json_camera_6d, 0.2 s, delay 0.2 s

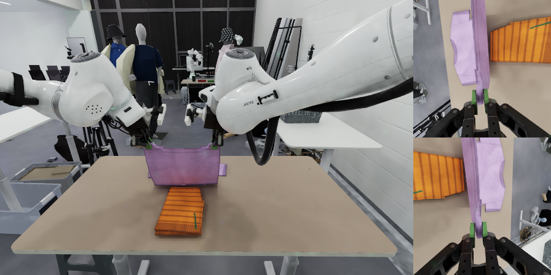R 29 24 731, -15 64 75, 1 -76 65, 12. L -211 24 731, 21 63 75, 1 77 -64, 12. Camera 563, -1 -92 -40
{"right": {"position": [0.029, 0.024, 0.731], "rotation": [-0.989, -0.107, -0.104, 0.013, -0.757, 0.653], "gripper": 0.012}, "left": {"position": [-0.211, 0.024, 0.731], "rotation": [0.978, -0.141, -0.152, 0.011, 0.766, -0.642], "gripper": 0.012}}

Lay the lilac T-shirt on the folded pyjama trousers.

{"right": {"position": [0.029, 0.157, 0.661], "rotation": [-0.988, -0.121, -0.099, 0.011, -0.682, 0.732], "gripper": 0.000}, "left": {"position": [-0.209, 0.157, 0.661], "rotation": [0.977, -0.156, -0.144, 0.003, 0.689, -0.724], "gripper": 0.000}}
